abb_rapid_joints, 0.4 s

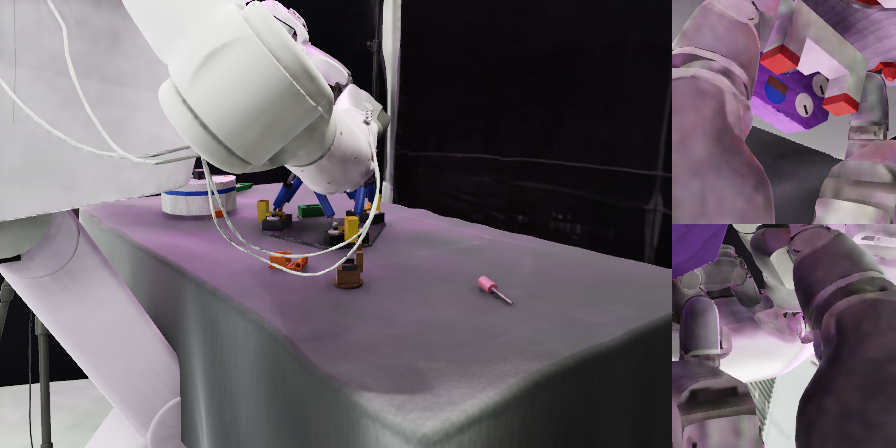R joints 12 -52 51 111 -94 -30 19, 379 -64 217, 25 93 -27, -91 12 -41, 28, tips -50 -78 196, -47 -113 195, -27 -78 95, -8 -80 90, 11 -87 79. L joints 64 -35 26 108 -104 39 -25, 421 -18 196, -5 -19 -98, 94 -34 1, 39, tips -53 71 195, -53 123 196, -30 81 94, -8 84 90, 10 90 79. Camera -225 -891 267, 58 78 -22, 80 -60 0
T_ROB_R: MoveAbsJ [12.3,-52.5,50.8,111.1,-93.9,-29.8,18.8], vmax, fine, tool0;
T_ROB_R: g_MoveTo 28.4;
T_ROB_R: Set_thumb [-50.3,-78.3,195.8];
T_ROB_R: Set_index [-47.3,-113.3,194.8];
T_ROB_R: Set_middle [-26.8,-78.5,95.3];
T_ROB_R: Set_ring [-7.6,-80.4,89.6];
T_ROB_R: Set_little [11.1,-87.3,79.4];
T_ROB_L: MoveAbsJ [63.9,-35.4,26.3,108.3,-103.8,39.4,-25.2], vmax, fine, tool0;
T_ROB_L: g_MoveTo 38.6;
T_ROB_L: Set_thumb [-52.7,71.2,194.7];
T_ROB_L: Set_index [-52.8,122.8,195.6];
T_ROB_L: Set_middle [-29.5,81.1,93.9];
T_ROB_L: Set_ring [-7.7,83.8,90.0];
T_ROB_L: Set_little [9.9,89.6,79.0];

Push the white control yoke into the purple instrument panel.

T_ROB_R: MoveAbsJ [1.6,-48.7,55.5,110.5,-92.2,-39.2,19.7], vmax, fine, tool0;
T_ROB_R: g_MoveTo 30.8;
T_ROB_R: Set_thumb [-50.0,-78.8,195.6];
T_ROB_R: Set_index [-47.1,-112.9,194.6];
T_ROB_L: g_MoveTo 0.0;
T_ROB_L: Set_thumb [-52.9,70.6,194.8];
T_ROB_L: Set_index [-52.9,123.1,195.6];
